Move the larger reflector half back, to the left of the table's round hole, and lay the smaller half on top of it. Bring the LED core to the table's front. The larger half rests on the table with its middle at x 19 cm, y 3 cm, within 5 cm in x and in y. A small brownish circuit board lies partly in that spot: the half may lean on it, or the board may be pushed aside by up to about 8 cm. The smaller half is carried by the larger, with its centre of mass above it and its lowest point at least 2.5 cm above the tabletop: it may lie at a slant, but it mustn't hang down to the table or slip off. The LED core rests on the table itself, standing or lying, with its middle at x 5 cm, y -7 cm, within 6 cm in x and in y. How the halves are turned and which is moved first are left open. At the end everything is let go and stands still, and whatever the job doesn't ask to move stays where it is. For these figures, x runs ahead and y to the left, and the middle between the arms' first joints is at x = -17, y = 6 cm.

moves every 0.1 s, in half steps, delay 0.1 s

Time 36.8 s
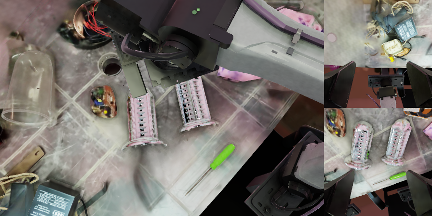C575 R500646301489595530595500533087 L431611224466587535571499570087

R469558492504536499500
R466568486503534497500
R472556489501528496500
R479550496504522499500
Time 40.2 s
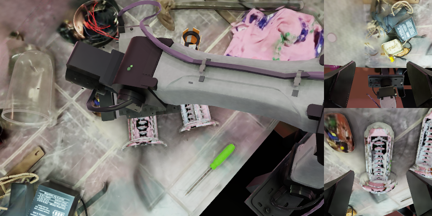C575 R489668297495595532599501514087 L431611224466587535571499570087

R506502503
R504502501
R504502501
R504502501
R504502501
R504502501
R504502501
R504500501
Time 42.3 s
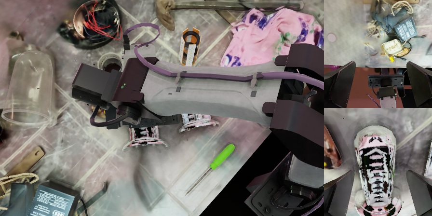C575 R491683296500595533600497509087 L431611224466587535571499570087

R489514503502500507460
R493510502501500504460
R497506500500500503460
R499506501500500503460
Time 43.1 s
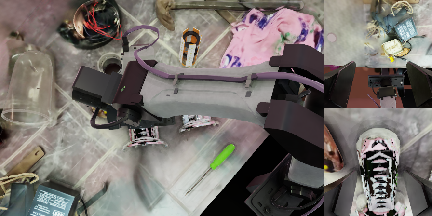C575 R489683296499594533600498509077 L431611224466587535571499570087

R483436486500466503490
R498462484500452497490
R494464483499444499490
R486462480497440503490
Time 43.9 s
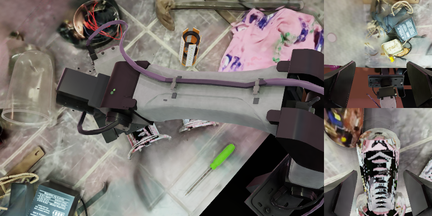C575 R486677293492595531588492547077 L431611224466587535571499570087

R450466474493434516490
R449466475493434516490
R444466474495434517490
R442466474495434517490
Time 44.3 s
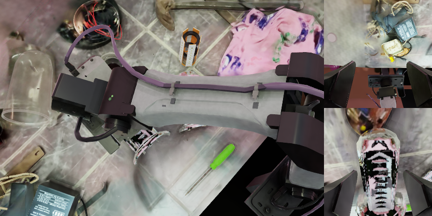C575 R483677290485596525572493569077 L431611224466587535571499570087

R442470474495432517490
R442472474493432516490
R444478474495432514490
R447484474493432513490
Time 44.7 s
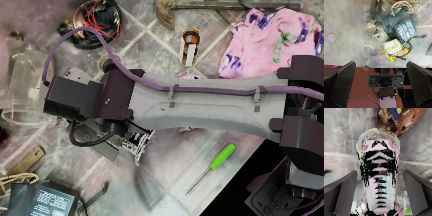C575 R479675287478596518550495587077 L431611224466587535571499570087

R449490472493432510490
R452494475493432510490
R452494475492432511490
R456502477493446513490
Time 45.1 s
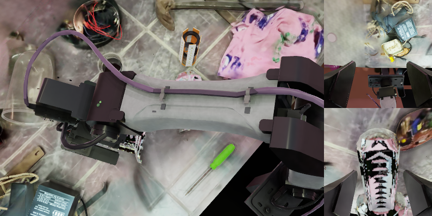C575 R475675285475596510524496597077 L431611224466587535571499570087

R459508479493460513490
R460510481493470513490
R463510481493478513490
R466510484493480513490
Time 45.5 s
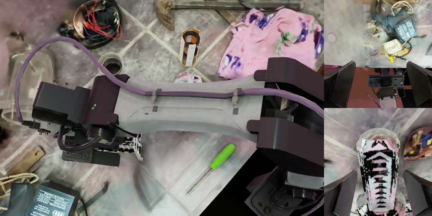C575 R473678284474596506508497600077 L431611224466587535571499570087

R469510484493482513490
R471512483492484511490
R476514482493486510490
R480512481492486509490
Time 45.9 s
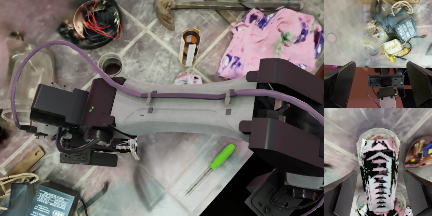C575 R471679284471596505504496600077 L431611224466587535571499570087

R481508482492488509490
R484504485492488509490
R484504485492490509490
R486504486493490507490
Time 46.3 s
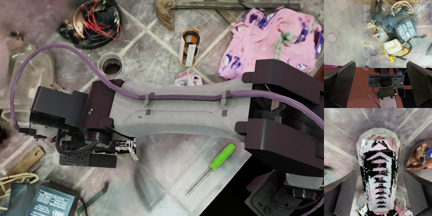C575 R470680283471596504503496600077 L431611224466587535571499570087

R486502486492490506490
R486502486492490506490
R486502486493490507490
R486500486492490509490
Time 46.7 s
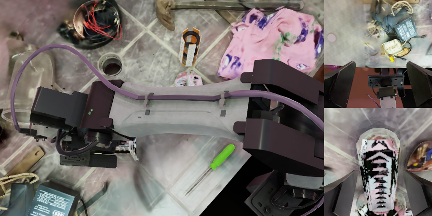C575 R470681283471596504503496600077 L431611224466587535571499570087

R486498486492490509490
R486498486492490509490
R486498486492492509490
R486498486492492509490
R486506489493494507490
R487514493496494507490
R489522495497496506490
R490530499499498504490
R487526499500498506490
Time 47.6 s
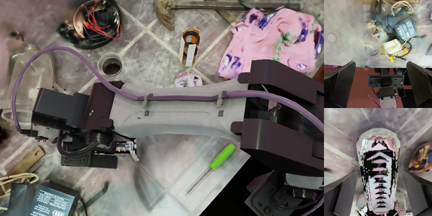C575 R471683283471596504503497600077 L431611224466587535571499570087

R486522500502498507490
R487516502499498507514
R489514500500498506510
R489514500500498506510
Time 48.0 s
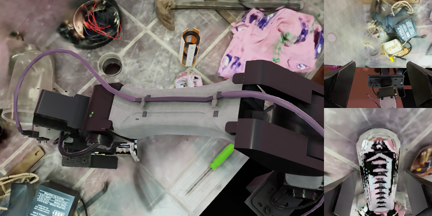C575 R470684283470595505503496600085 L431611224466587535571499570087

R493516499
R494516497
R494516497
R494468497
R494422497
R497376503
R499338507499498507500
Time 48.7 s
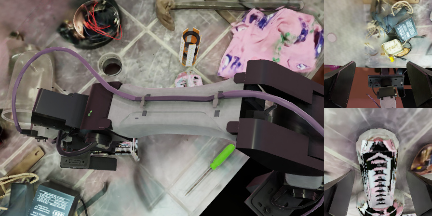C575 R469680284472596505503496600086 L431611224466587535571499570087

R532342533497512509500
R567360557497524506500
R586402572496530501496
R583430572496532501500
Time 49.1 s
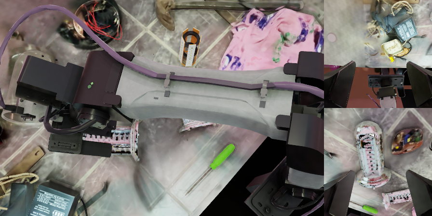C575 R474661291470595508512496599086 L431611224466587535571499570087

R570446563496528504500
R552456539497518506500
R553460537496518507500
R557460542496520507500
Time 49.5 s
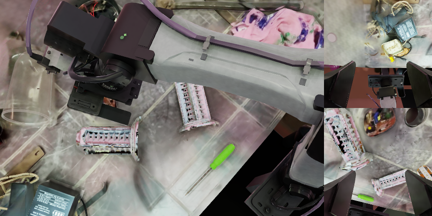C575 R481656300471595511525496597083 L431611224466587535571499570087

R566460553496524507500
R553462540496520507500
R551462536496518507494
R554462536496518507494
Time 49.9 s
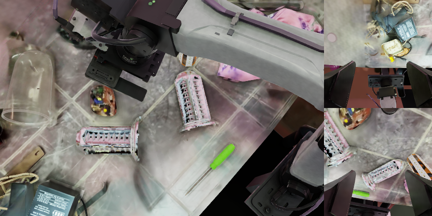C575 R490654310473595515537496593082 L431611224466587535571499570087

R560458544496522510500
R549456536497518511500
R546456536497516511500
R546456539497516511500
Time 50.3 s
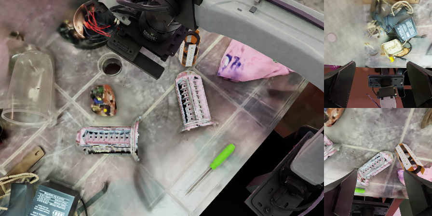C575 R500652319477596518550496586078 L431611224466587535571499570087

R546454545499518513500
R539452540500516514500
R524468527500508514500
R516482515500500514500
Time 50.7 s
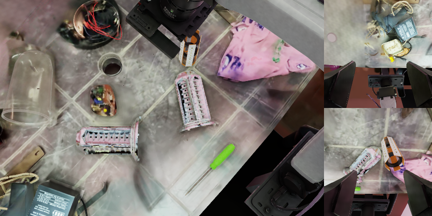C575 R507650327480596520560496580078 L431611224466587535571499570087

R513490513500498514500
R511496511500496514500
R507496510500496514500
R499492510503494514500
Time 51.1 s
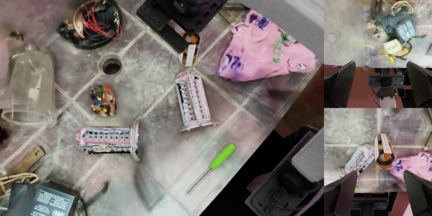C575 R512652329482597519563497578078 L431611224466587535571499570087

R495490511504494515500
R495492511504494515500
R496492513504494515500
R495490514503494517500
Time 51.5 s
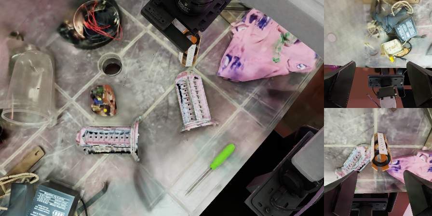C575 R513654330482597519564497577078 L431611224466587535571499570087

R490488510503494517500
R489486506503494517500
R486486503504492515500
R486486500503492514500
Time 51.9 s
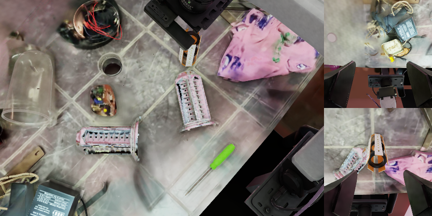C575 R514654331482596519564497577078 L431611224466587535571499570087

R486484503504492515500
R487482502504492515500
R487484502503494514500
R486482500503494514500
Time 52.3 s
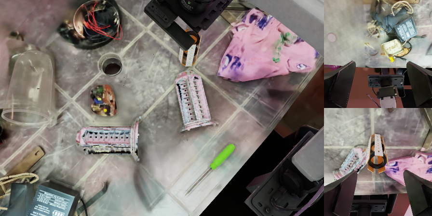C575 R514655331482596519564497577078 L431611224466587535571499570087

R486482500503494514500
R487482502503494514500
R487482502503494514500
R486482500503494514500
R486482500503494514500
R487512499504494515494
R486542495503494514494
R486544495503494514500
R479536505507494518492
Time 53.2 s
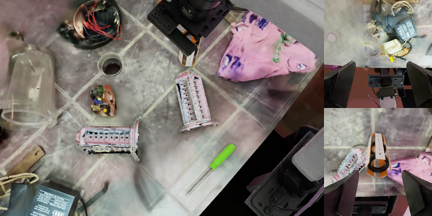C575 R516661329483597517564498577072 L431611224466587535571499570087

R472532515510494521492
R473530513509494520492
R473522513509494520500
R472510515507494518500
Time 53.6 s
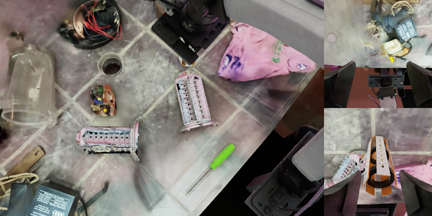C575 R516670329482597518564497577062 L431611224466587535571499570087

R475506512506494517500
R478500509504494515460
R479498505503494514460
R480496503502494513460
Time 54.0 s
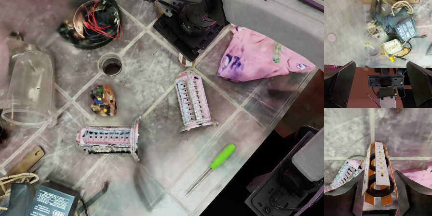C575 R515671330481596520564497577042 L431611224466587535571499570087

R483496503502494513463
R483496503502494513464
R483496503502494513464
R484450502502494513490
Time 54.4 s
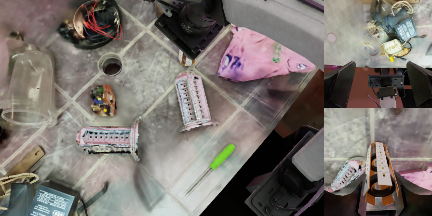C575 R515671330481596520564497577037 L431611224466587535571499570087

R486404503502494513490
R484378473502488513490
R486370439502482513490
R496410401497478511490
R500444385494476509490
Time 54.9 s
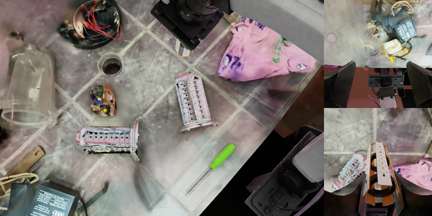C575 R513656327477595522560496580037 L431611224466587535571499570087

R503470388494478509490
R504490415492486506490
R503492419494488506490
R499490418496486507490
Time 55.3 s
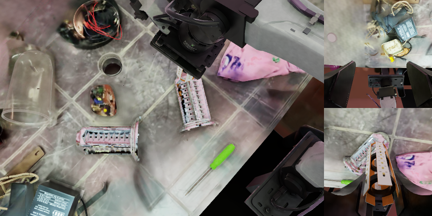C575 R513654314476595518552497585037 L431611224466587535571499570087

R497488402497484511490
R496482429500488511490
R500484431499490510490
R500490425499490507490
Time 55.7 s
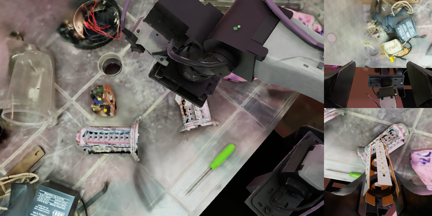C575 R513654301474595515545498589037 L431611224466587535571499570087

R503494408499488507490
R502490432500492508490
R506494436500494508490
R506502431499492507490
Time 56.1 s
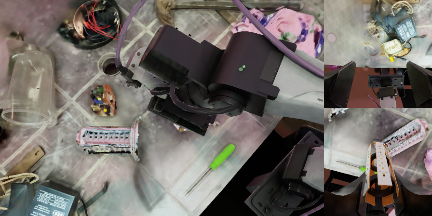C575 R512654289472595513537499593037 L431611224466587535571499570087

R506508419499488504490
R502502438499490507490
R501512465499498507490
R503524483500504508490
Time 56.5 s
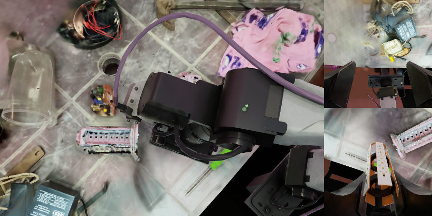C575 R513657278473596510530499596037 L431611224466587535571499570087

R498528487499504510490
R489520489500502514490
R480510492502500518490
R477506495502500518490
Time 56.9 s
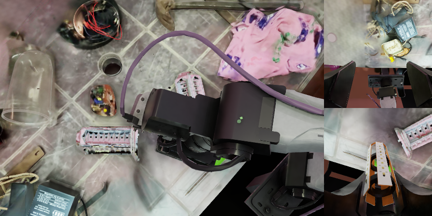C575 R516663276477597510531498595037 L431611224466587535571499570087

R480504495500500517490
R480504495500500517490
R482504493500500517490
R483504495500500514490
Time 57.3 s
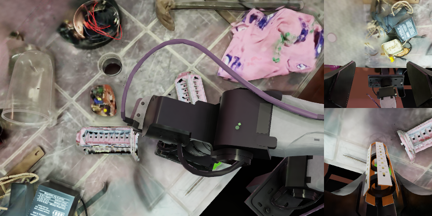C575 R515667275476596510531498595037 L431611224466587535571499570087

R482498496500500514490
R482492499502500516490
R483492497500498514490
R486492497500498514490
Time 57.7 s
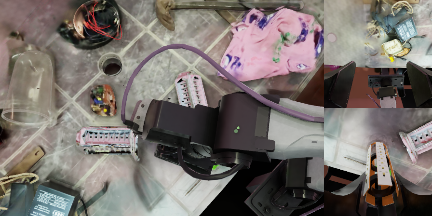C575 R515668275475596510531498595037 L431611224466587535571499570087

R486490497499498513490
R486490497499498513490
R486488497499498513490
R486488497499498513490
R486488497499498513490
R486488497499498513490
R486488497499498513490
R487490499499498513490
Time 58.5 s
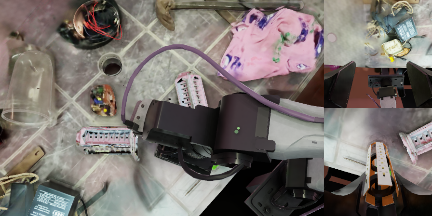C575 R514667275473596511531498595037 L431611224466587535571499570087

R491494497499498510490
R494500497
R496502496
R497500497
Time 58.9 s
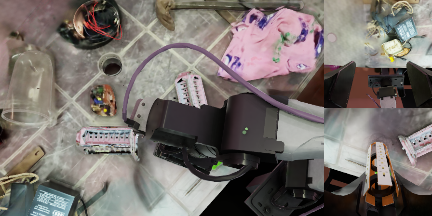C575 R514666275470595511532499595037 L431611224466587535571499570087

R499500496
R499500496
R499500496
R499500496
R499502496
R499502496
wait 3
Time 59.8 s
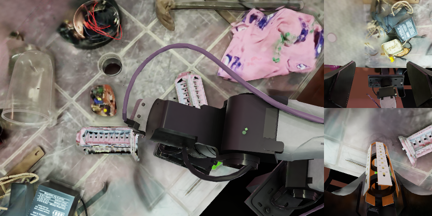C575 R513667275469595511532499595036 L431611224466587535571499570087

R499508499
R499518499
R499524499
R497526497
R494522500
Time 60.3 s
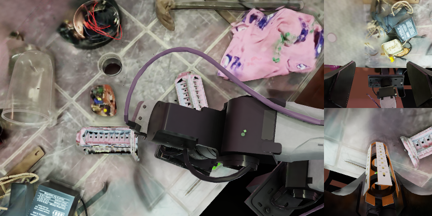C575 R514669275470595511531499595036 L431611224466587535571499570087

R494520500
R494512500500500500521
R494510500500500500521
R494510500500500500519
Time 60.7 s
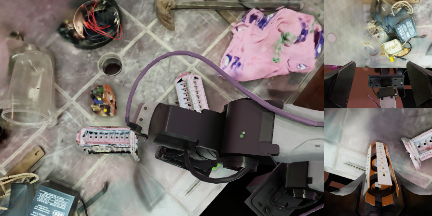C575 R514671275468594511531499595055 L431611224466587535571499570087

R497508500
R500506500
R500506500
R503506500
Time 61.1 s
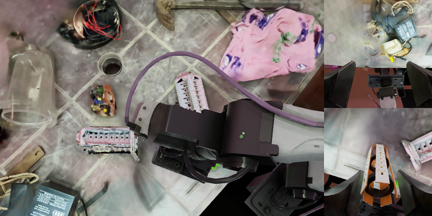C575 R513671275467594511531500595056 L431611224466587535571499570087

R503460500499500496515
R503414500499500496515
R502376507499502496525
R507364513499502496516
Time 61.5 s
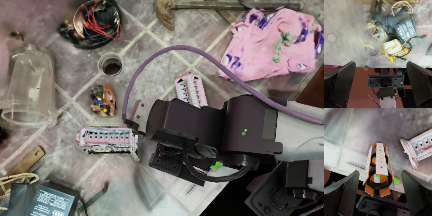C575 R511664275466593511531500595074 L431611224466587535571499570087

R527410521497518489510
R539456526496532485500
R543494533494542480500
R533504541494550483500
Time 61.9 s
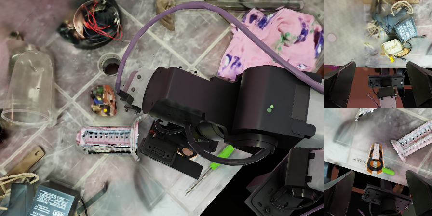C575 R510650279464592514539502592086 L431611224466587535571499570087

R522502552497556489500
R514504558501558490500
R514504561503558491500
R512504562503558491500
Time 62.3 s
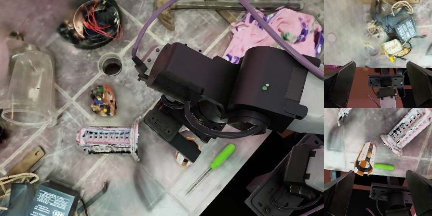C575 R513651285471594518560503580086 L431611224466587535571499570087

R511502563501560493500
R508502566503560494500
R507504565504560493500
R507506562506558494500
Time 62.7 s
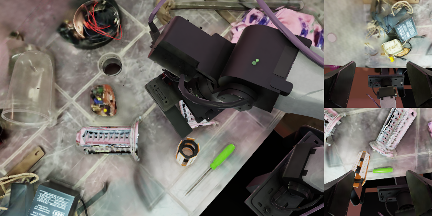C575 R515652293479595524580503560086 L431611224466587535571499570087

R505510558506558494500
R505512558504560496500
R502534558506552497500
R499550558507540498500
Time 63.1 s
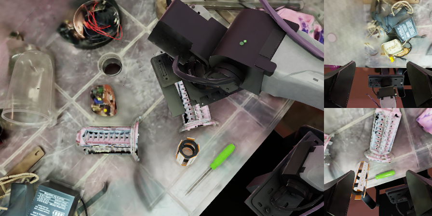C575 R516655300487595527593501537086 L431611224466587535571499570087

R499550547507528496500
R503558531506518494500
R502554524506512494500
R505554518506510494500
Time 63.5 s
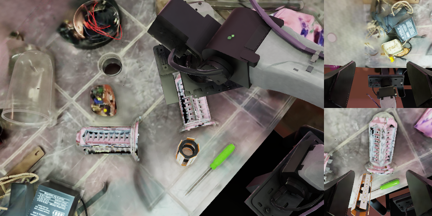C575 R516662304490595530596502527086 L431611224466587535571499570087

R505546518506508494500
R505540518506508494500
R505534518504508493500
R506532517504508493500
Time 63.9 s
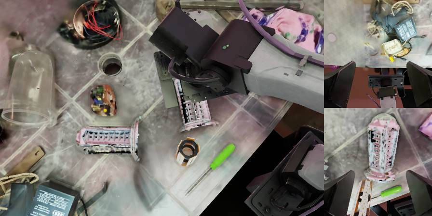C575 R515668304489595530597503526086 L431611224466587535571499570087

R509532517503508491500
R512532514503508491500
R512532514503508491500
R513526513503506491500
